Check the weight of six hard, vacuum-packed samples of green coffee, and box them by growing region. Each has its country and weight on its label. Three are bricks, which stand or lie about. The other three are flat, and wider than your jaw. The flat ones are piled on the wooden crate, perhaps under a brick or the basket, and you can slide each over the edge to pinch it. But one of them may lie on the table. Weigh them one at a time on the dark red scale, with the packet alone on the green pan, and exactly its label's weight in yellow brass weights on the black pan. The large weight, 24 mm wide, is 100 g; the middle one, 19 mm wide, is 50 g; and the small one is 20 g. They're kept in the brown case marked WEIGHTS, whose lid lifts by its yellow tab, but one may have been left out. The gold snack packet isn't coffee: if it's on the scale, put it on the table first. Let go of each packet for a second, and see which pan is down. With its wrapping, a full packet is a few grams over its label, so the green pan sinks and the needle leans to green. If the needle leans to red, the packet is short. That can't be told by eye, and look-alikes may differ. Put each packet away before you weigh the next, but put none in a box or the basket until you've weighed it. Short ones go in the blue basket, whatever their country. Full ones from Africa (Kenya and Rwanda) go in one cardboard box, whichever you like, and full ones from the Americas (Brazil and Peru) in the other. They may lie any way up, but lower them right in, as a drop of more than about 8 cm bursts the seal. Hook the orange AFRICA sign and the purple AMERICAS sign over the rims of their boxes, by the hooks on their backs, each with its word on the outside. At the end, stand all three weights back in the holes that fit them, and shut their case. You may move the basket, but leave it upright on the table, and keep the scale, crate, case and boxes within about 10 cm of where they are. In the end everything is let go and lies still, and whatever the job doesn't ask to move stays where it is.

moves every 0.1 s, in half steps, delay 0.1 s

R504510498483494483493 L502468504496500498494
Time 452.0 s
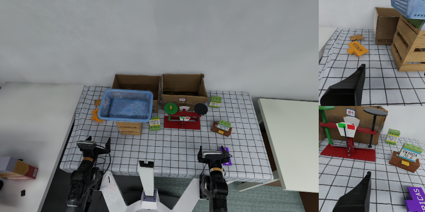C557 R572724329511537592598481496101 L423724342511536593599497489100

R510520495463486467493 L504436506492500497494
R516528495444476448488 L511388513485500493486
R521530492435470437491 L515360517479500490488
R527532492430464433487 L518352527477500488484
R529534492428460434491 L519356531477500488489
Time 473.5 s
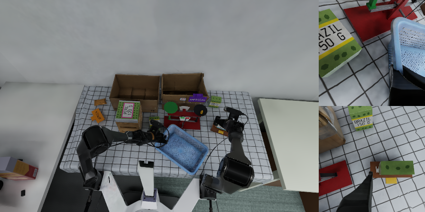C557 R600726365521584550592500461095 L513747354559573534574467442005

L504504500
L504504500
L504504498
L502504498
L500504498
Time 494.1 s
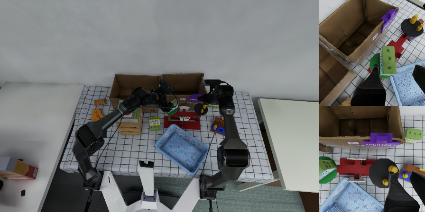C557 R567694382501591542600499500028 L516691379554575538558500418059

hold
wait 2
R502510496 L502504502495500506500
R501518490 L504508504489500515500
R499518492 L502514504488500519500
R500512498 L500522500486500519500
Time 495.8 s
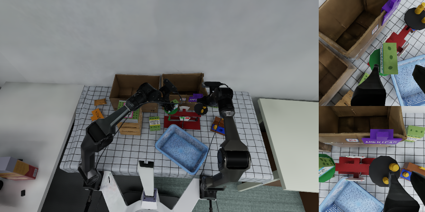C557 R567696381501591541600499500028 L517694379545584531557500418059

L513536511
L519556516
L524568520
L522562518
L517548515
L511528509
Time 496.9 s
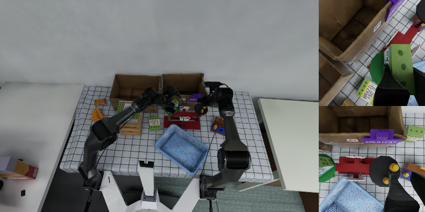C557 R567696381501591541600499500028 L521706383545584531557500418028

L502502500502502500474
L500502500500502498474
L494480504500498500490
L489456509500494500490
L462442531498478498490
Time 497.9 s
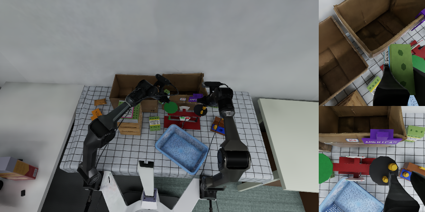C557 R567696381501591542600499500028 L504700399534583544582496443028

L371504619505424486490
L375522619505426488490
L377540614505430488490
L377550612507432487490
L385562596505436492490
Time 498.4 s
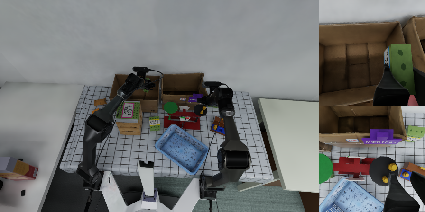C557 R567696381501591542600499500028 L479707422514580558599490490028

L392572579502440496490
L404588554496444502490
L413596537493446507490
L414598525491448511490
L409598519491446513490
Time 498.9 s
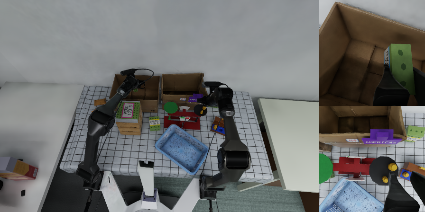C557 R567696381501591542600499500028 L460728433490583555596493528028

L407590514493448515490
L405580512497448516490
L429562510501462512490
L452546508505474508490
L474518506504486504490
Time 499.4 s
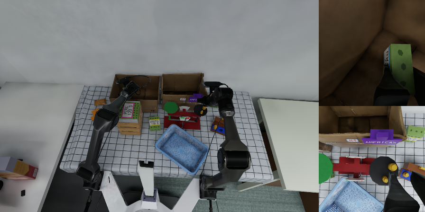C557 R567696381501591542600499500028 L446747434469583545585503553028

L484500505504492504490
L490492505
L490492505
L490492505
L490494505
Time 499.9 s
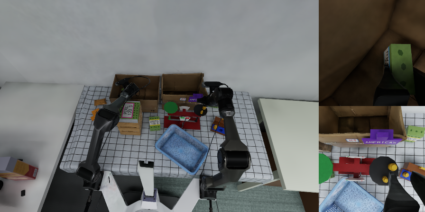C557 R567696381501591542600499500028 L445748434467583546584503555028

L492494505
L494494502
L496494500
L496494500
L498494500
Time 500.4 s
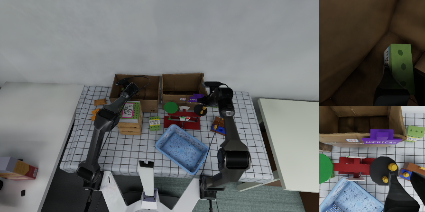C557 R567696381501591542600499500028 L444748435466582546583503556028

L498496500
L498496500
L498496500
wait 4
R499532510 L502498500500500498524
R500562520 L500498500500500498524
R500578524 L500498500500500500519
R502580526 L502500500
R501554516 L520472496500508496500
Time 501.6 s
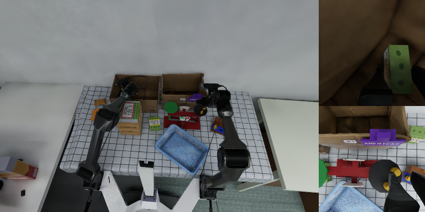C557 R567705384501590543600499500028 L444747435466582546583503556050

R501532508 L536446493502516494500
R500516502 L566408493503536488500
R500514500 L592384490505550484500
R500514498 L605376483509558483500
R500514498 L609376481513562483500
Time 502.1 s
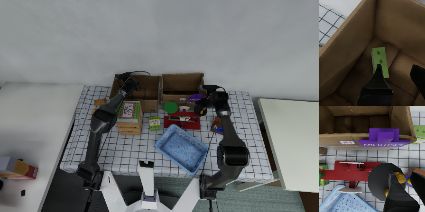C557 R567707385501590543600499500028 L454729434482583554592495538050

R500512498 L588390473511560487500
R500510500 L567408462505556492500
R500504500 L533438435494560497516
L509456415486566499516
L481472387482576497526
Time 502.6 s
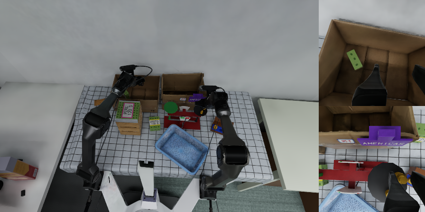C557 R567709385501591542600500500028 L465708424511582556599489497065

L461480371480582496518
L454488359488590497526
L456492357498594496518
L466500374508586495509
L473508392512576497500
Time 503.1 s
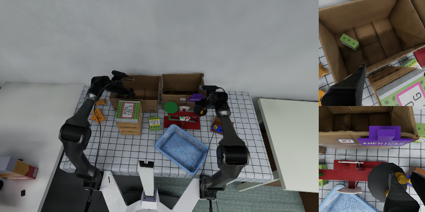C557 R567709385501591542600500500028 L454703398540585535581486443100

L486526427510552497500
L496540454508534495500
L508542473502516496500
L517534483502506496500
L514518495
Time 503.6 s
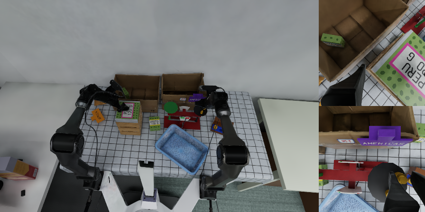C557 R567709385501591542600500500028 L452708386548583528564488424100

L510510499
L510506501
L510506501
L510506501
L508506499
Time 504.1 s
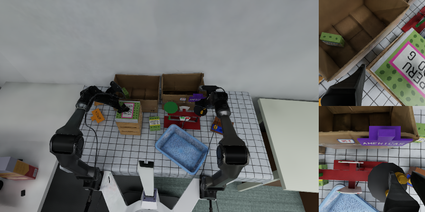C557 R567709385501591542600500500028 L453709386548583529565488425100

L506506500
L504504500
hold
hold
hold
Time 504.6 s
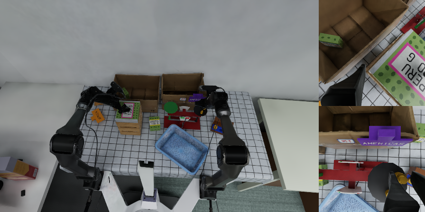C557 R567709385501591542600500500028 L453709386549582529565488425100

hold
R500500500500500500480 L502500496
R500500500500500500480 L505500494
R500500500500500500490 L507498491
L507498491
L507498489
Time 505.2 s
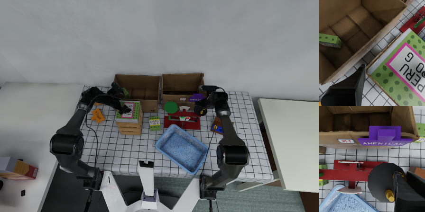C557 R567709385500591542600500500012 L455709385550582528564488424100

L507500489
R500500500500500500504 L511500485
L512502481
R500476498 L514502479
R500454498 L514502477
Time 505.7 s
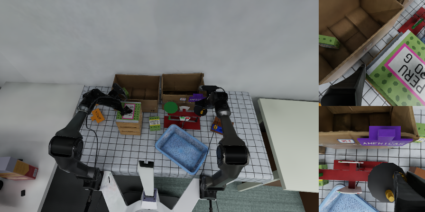C557 R567708385500591541600500500012 L457709383550581530564488424100

R512446497502498498500 L514502477
R524450496502498494500 L514502475
R553480486501494490500 L514502475
R576500478503492488500 L514504475
R588544467500494494500 L514504477
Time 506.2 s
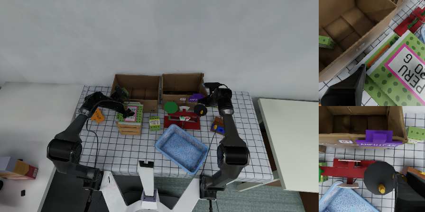C557 R573703383503591540600496503012 L460709379550581530564488424100

R583576463496496502500 L514504477
R581604459497498508500 L514502477
R581614455499500512500 L514502477
R583616455505500508500 L509502483
R583618455506502505500 L503502490
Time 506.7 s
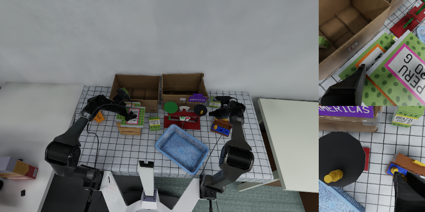C557 R590724373497593536600502505012 L464709375550581530564488424100

R574610472510502497500 L492484501
R567602488511502493500 L487464509498500500500
R547580504509502493500 L469446533502500494500
R529562510506502496500 L454436554503498490500
R515534509 L445440563507500485500
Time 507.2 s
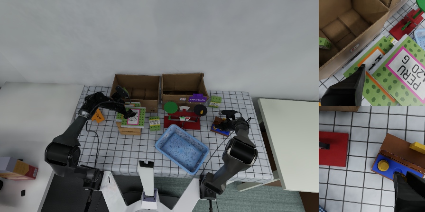C557 R600745369497591540600501505012 L460702379552580531565487425100

R508514505 L447446561507502485500
R506504502 L458456548507504487500
R506500500 L469466537505504490500
R506500500 L482482520503504494500
R506502500 L491492509
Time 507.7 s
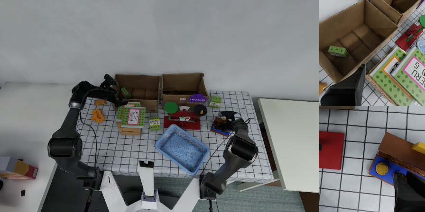C557 R601747370498591541600500505012 L452693389558574535564486424100

R504502500 L496498504
L498500504
L498500504
L498500504
hold
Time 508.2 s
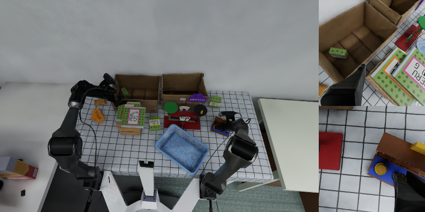C557 R601747370498591541600500504012 L451693389558573535563486423100

hold
hold
hold
hold
R500508500
R500514500
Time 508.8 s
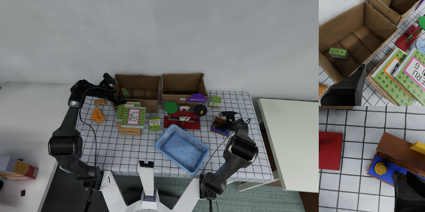C557 R601747370498591541600500504012 L451693389559573534563486423100

R502520498
R502522498
R500514500
R498508500
hold
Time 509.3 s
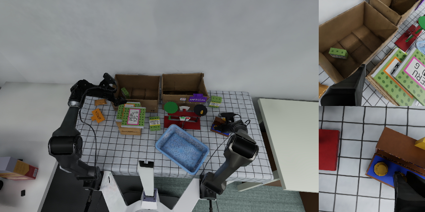C557 R602750370498591541600500504012 L451693389559573534563486423100

hold
hold
R498500500500498500515
R498500500500498500515
R498500500500500500509
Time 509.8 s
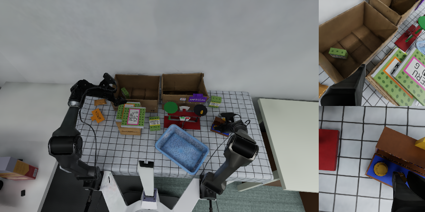C557 R602750370498591541600500504025 L451693389559573534563486423100

hold
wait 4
R496474496502502498500
R493450493503506494500
R485438485511520487500
R474440480518530480500
